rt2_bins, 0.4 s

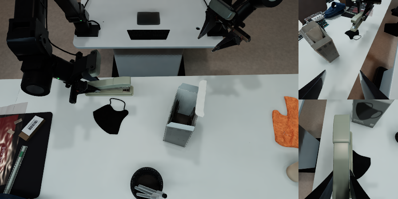R 382 -163 150, -3 66 -75, 100 3 -2, 25. L 275 182 226, 47 -69 -54, -85 -52 -7, 65. Camera 729 -4 707, -47 0 -88, 1 100 0

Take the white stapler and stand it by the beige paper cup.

0 107 166 132 129 127 160 255 131 98 129 139 147 93 69
